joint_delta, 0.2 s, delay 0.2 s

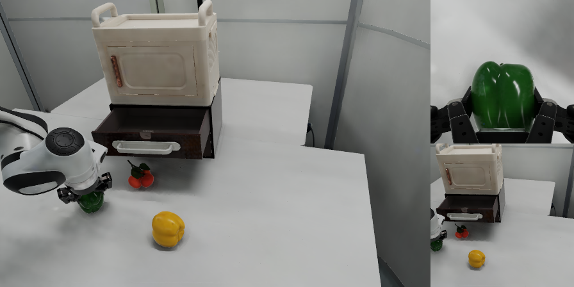R joints -3 8 8 -133 52 153 -93, 579 89 33, 30 40 -87, 80 -60 0, 66. Camera 144 -566 662, 74 38 -56, 43 -90 -5

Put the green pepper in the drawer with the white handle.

R500505499505500495501459
